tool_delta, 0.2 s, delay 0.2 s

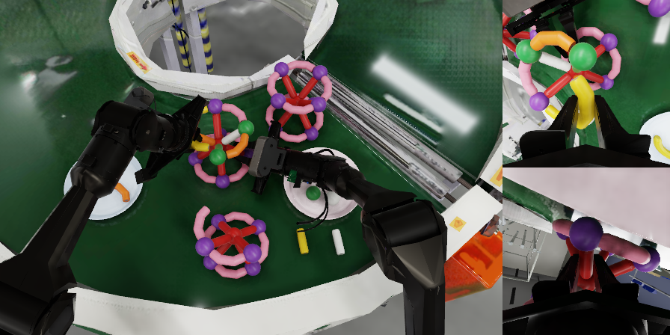R -44 789 431, -85 33 40, -28 36 -89, 17. L -120 666 382, 20 91 37, -60 41 -68, 17. Camera 838, -1 90 44, 100 1 0

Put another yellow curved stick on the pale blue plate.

R500500500500500500483 L499500492500500499483
